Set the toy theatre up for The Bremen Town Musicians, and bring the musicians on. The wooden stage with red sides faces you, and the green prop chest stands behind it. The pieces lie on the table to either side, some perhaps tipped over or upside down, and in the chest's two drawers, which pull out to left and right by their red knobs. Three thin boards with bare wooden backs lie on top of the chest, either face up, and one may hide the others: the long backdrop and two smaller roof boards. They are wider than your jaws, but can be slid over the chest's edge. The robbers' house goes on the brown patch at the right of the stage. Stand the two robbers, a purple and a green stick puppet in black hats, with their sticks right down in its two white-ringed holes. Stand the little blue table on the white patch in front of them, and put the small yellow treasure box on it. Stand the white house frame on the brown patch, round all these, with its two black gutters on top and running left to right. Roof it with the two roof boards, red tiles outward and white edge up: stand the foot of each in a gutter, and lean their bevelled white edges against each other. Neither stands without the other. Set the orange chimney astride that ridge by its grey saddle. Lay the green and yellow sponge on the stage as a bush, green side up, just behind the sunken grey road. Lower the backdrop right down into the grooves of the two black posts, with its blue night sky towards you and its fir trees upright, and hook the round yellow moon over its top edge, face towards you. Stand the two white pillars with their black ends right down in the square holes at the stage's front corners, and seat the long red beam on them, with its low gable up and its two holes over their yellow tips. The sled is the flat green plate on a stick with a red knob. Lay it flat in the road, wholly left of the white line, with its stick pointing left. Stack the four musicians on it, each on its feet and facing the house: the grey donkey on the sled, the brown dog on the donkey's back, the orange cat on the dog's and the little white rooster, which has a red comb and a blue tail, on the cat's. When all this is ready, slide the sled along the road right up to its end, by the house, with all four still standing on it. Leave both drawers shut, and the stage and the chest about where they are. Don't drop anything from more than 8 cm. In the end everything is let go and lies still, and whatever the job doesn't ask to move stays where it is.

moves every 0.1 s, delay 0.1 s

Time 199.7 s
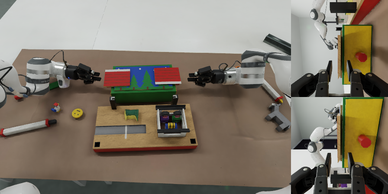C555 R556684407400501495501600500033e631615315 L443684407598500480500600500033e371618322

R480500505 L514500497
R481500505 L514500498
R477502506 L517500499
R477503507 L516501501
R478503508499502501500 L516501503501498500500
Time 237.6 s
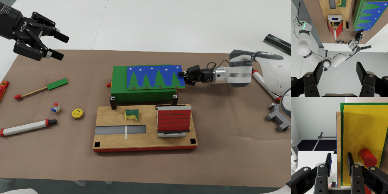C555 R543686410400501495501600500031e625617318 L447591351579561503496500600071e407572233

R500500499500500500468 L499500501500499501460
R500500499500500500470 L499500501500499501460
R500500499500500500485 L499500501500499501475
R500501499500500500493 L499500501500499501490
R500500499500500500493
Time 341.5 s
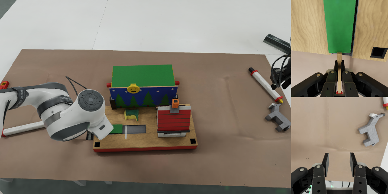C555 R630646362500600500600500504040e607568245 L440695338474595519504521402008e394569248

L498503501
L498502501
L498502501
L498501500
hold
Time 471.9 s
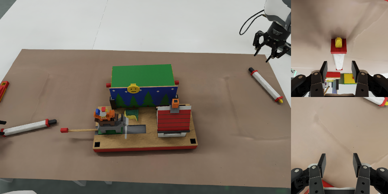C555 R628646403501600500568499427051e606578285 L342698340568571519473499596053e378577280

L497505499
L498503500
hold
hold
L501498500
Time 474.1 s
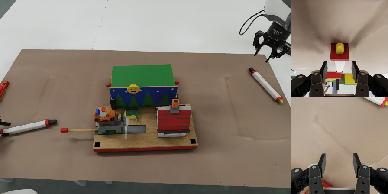C555 R628646403501600500568499427051e606578285 L345702341570569519474501596053e377578283

L506511502
L504509502
L502508502
L502508502
L502508502
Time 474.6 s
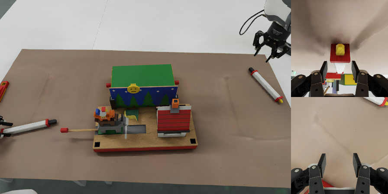C555 R628646403501600500568499427051e606578285 L346703341570569519474500596053e378578283

L502507501
L502504501
L501502500
hold
hold
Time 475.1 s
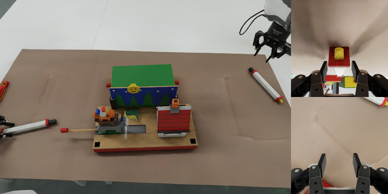C555 R628646403501600500568499427051e606578285 L347705341568571518474500597053e378578283

hold
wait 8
L500499500500500500460
L500499500500500500460
L500499500500500500460
L500499500500500500465
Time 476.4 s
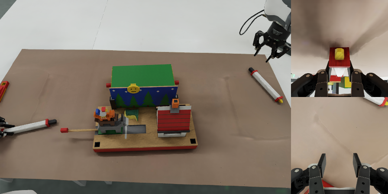C555 R628646403501600500568499427051e606578285 L347705341568571519474500596031e378578283

L500499500500500500474
L500499500500500500474
L500499500500500500474
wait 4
L502483500502502500490
L504466500503504501490
L510456498508510502490
L516450495512516503490
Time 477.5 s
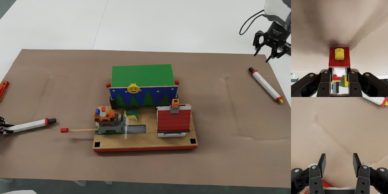C555 R628646403501600500568499427051e606578285 L347702342568571519475497597027e379577281

L521451493516519504490
L524456490517521504490
L526460489517522504490
L526462488517522505490
L526463489517523505490
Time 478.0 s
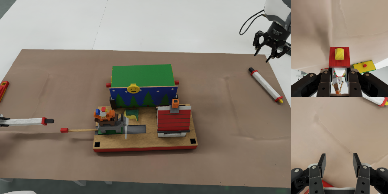C555 R628646403501600500568499427051e606578285 L352686342569570519497476597027e383572266

L526463490517523505490
L525463490517523505490
L524463490517522506490
L524463489517522506490
L524463489517522506490
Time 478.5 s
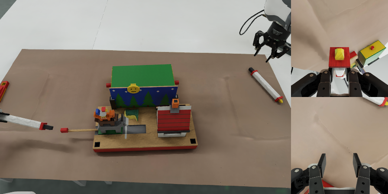C555 R628646403501600500568499427051e606578285 L360673340570569518524454586027e386570253

L524463489517522506490
L523463489517522506490
L523464489517522507490
L523465489517522507490
L523466489517522507490
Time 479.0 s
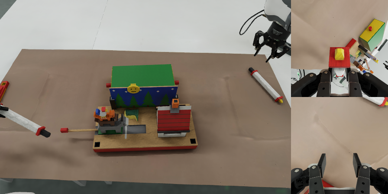C555 R628646403501600500568499427051e606578285 L368659339571569516546438563027e389571240

L523467489517522507490
L524469489517522507490
L525471489517522507490
L527475488517522507490
L529479488517522507490
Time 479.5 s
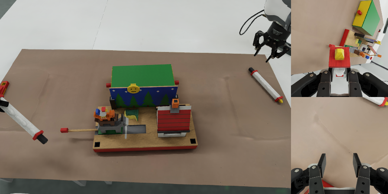C555 R628646403501600500568499427051e606578285 L376647337571569514563429532027e391573230

L521487489511516506490
L513493490506510504490
L505498491502505503490
L501501493500503503490
L499502494499502503490
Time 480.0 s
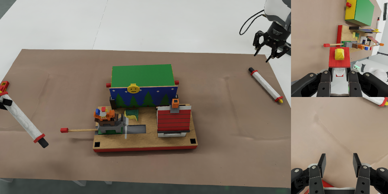C555 R628646403501600500568499427051e606578285 L382642336571569513568428513027e391575224

L499502494499502503490
L500500495499501502490
L501499497
L501499498
hold
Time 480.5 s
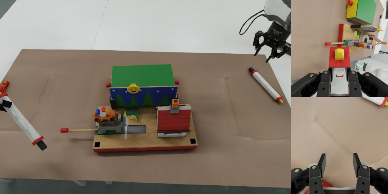C555 R628646403501600500568499427051e606578285 L382643335570571512570429512027e391575223

hold
L511497498504506501490
L521494497510512502490
L531494495515517503490
L536496494518520503490
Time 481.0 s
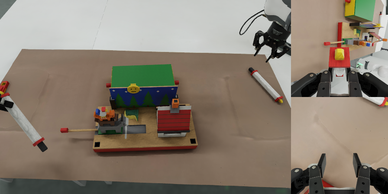C555 R628646403501600500568499427051e606578285 L385642334570571510571430504027e391576221

L538498493520520503490
L538501495521520503490
L538502496521519503490
L539502497522519503490
L539501498522519503490
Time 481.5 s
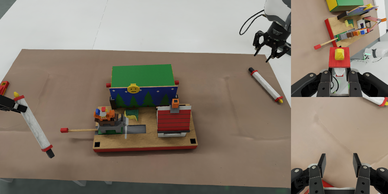C555 R628646403501600500568499427051e606578285 L399641330570571506569435470027e389580213

L540500498522519502490
L540499499522519501490
L541498499522520500490
L542497500522520500490
L543496500521519499490
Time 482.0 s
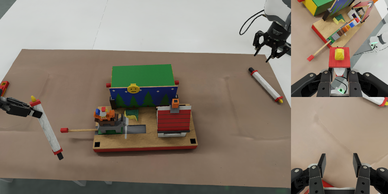C555 R628646403501600500568499427051e606578285 L413642327568573505559449438027e385585205

L544496500521519498490
L544496500521519498490
L543496500522519498490
L544495500522519498490
L544495499521519498490
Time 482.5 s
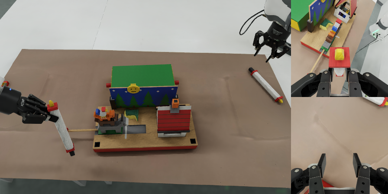C555 R628646403501600500568499427051e606578285 L428643324568573503539467414027e379589202

L544495499521520497490
L542495499520519497490
L537496500518516497490
L532496501515513497490
L522495502511508497490
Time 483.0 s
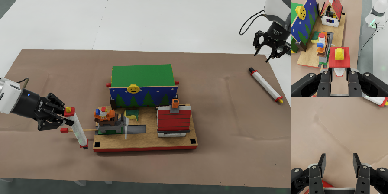C555 R628646403501600500568499427051e606578285 L442643322568573502516488402027e372592202

L516499503508505497490
L512502504506504496490
L511504504505503496490
L511505504505502496490e503498501
L511505505505502496490e504497501
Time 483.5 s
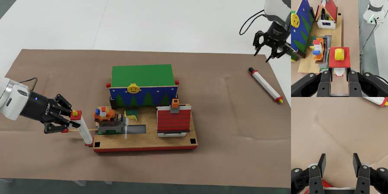C555 R628646403501600500568499427051e606578285 L446645321568573502507496400027e370592203

L510505505505502496490
L509505506504501497490
L507503506504501497490
L506500507503500497490
L506498507502499497490
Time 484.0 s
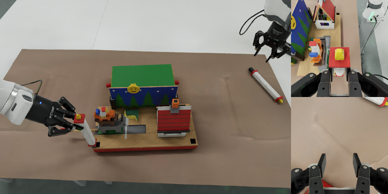C555 R628646403501600500568499427051e606578285 L448648320568573502504499400027e370592203

L506496507502499496490
L506496507502499496490
L505496507502499496490
L504498506
L502499504
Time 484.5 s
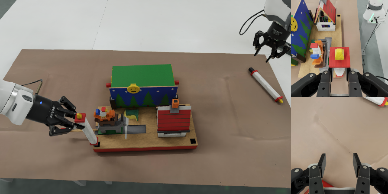C555 R628646403501600500568499427051e606578285 L449647321570571503504500400027e370592203

L501500503
L501500502
hold
hold
hold
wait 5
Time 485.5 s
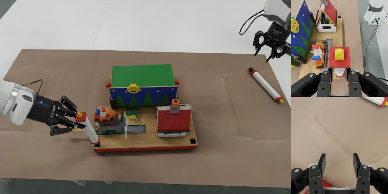C555 R628646403501600500568499427051e606578285 L450647321571570504505501400027e370592203

hold
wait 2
L499498501
L499499501499500501490
L499499500
L499502500
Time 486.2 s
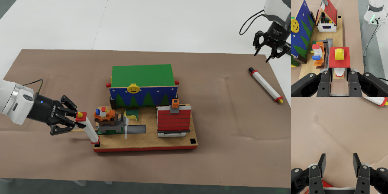C555 R628646403501600500568499427051e606578285 L450647322571571504505501400027e371591204

L499504499
L499506498
L499507498
L499508498
L499509498
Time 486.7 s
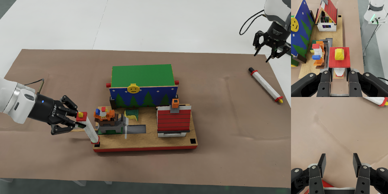C555 R628646403501600500568499427051e606578285 L450648322570571503505500400027e371590205

L499510498e506500497
L499510498e506501496
L499509498
L497508499
L496507499
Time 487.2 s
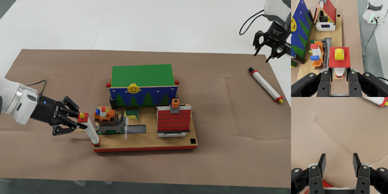C555 R628646403501600500568499427051e606578285 L451649322570571502503499400027e372589206

L496507499
L496507499
L496507499
L496507498
L496507498
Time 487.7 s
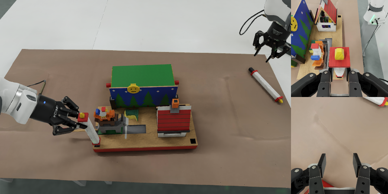C555 R628646403501600500568499427051e606578285 L451649322571570502505499400027e372589205

L496507498
L496507498
L496507498
L496507498
L497507498
L499500499
L501493500500500500490
L500493500
L500493500
L500493500
L500493500
L500493500
L500493500
L500493500
L501494499
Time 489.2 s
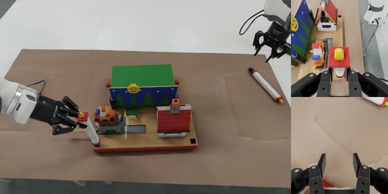C555 R628646403501600500568499427051e606578285 L450649323571570503505499400026e373589205

L501495499
L501497498
L501498497
L501499497
L501499497
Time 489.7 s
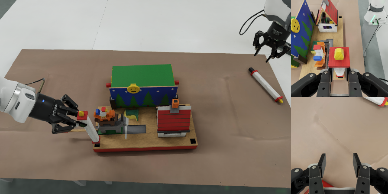C555 R628646403501600500568499427051e606578285 L450647323571570503505500400026e373589205

L500500498
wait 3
L499499498
L499499498501500501490
L498498497
L497498497502499501490
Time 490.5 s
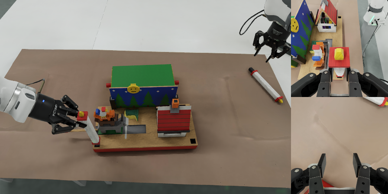C555 R628646403501600500568499427051e606578285 L450647322571570503505499400026e373589205

L497500497
L498502497
L498506497
L498509497
L498511498
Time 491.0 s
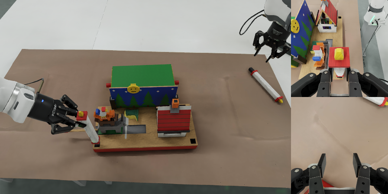C555 R628646403501600500568499427051e606578285 L450647322571570503505500400026e373590204

L497511498e507502494
L497511499e507502495
L497512500
L498510501
L498508501
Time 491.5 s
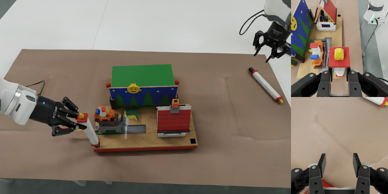C555 R628646403501600500568499427051e606578285 L450649321570571503505499400026e373590204

L498506502
L498506502
L499506502
L499506502
L499506501
L499506501
L499506501
L499506502
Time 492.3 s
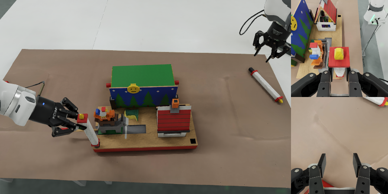C555 R628646403501600500568499427051e606578285 L450649321571570503505499400026e374590203

L499506502
L499506503
L499506503
L499506502
L499506502
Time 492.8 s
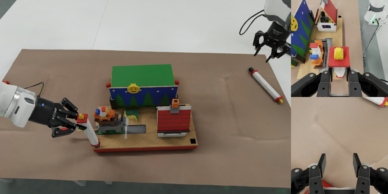C555 R628646403501600500568499427051e606578285 L450649321571570504506500400026e374591202

L499506502
L500500501
L500493499500500500490
L500493500
L500493500
L500493500
L500493499
L501493499
L501493499
L501494499
L501494499
L501495499
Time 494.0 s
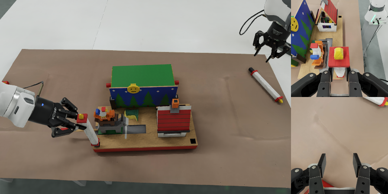C555 R628646403501600500568499427051e606578285 L450649321571570505506501400026e374591202

L501496499
L501497499
L501498498
L501499498
hold
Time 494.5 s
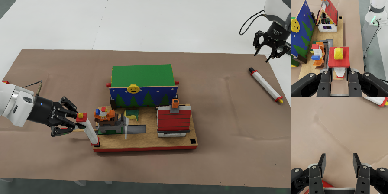C555 R628646403501600500568499427051e606578285 L450647321571570505506501400026e374592201

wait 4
L499501501
L499500502
L498499503501500501490
L498499504
L499501503
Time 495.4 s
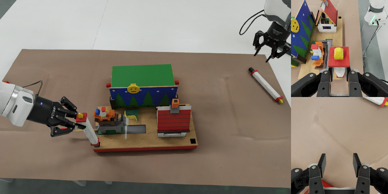C555 R628646403501600500568499427051e606578285 L450647321571570505506501400026e374592201

L499504503
L499506502
L499508502
L499510502e506498500
L499511502e507497500
L499513503
L499514503
L499512504
